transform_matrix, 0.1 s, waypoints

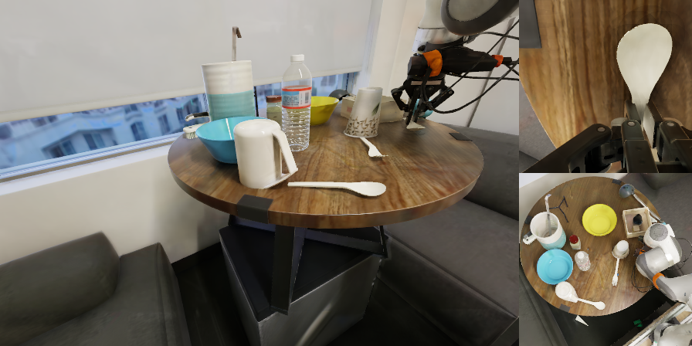R 436 -177 20, 9 -18 -98, 83 56 -2, 12. Camera 205 489 191, 74 -48 -48, -57 -82 -7
matrix: -0.548 0.832 0.092 0.436 0.813 0.555 -0.175 -0.177 -0.197 -0.021 -0.980 0.020; gripper: 0.012

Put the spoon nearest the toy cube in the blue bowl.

matrix: -0.520 0.847 0.114 0.419 0.828 0.532 -0.175 -0.163 -0.209 0.004 -0.978 0.081; gripper: 0.000
